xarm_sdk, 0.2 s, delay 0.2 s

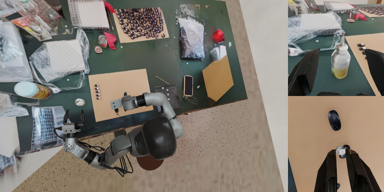R 201 66 45, 2 -1 -100, 100 9 2, 11. L 191 341 120, 97 -20 -14, -20 -98 2, 61. Camera 176 168 847, 5 -29 -95, -17 -95 28
right.set_servo_cartesian([201.0, 65.5, 45.3, 179.0, 0.8, 95.0])
right.set_gripper_position(119)
left.set_servo_cartesian([191.1, 341.1, 119.6, 173.8, -81.9, -5.6])
left.set_gripper_position(638)

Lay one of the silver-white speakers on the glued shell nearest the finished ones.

right.set_servo_cartesian([195.8, 79.6, 36.6, 180.6, 0.5, 95.0])
right.set_gripper_position(57)
left.set_servo_cartesian([191.2, 341.2, 119.6, 173.9, -81.9, -5.6])
left.set_gripper_position(641)
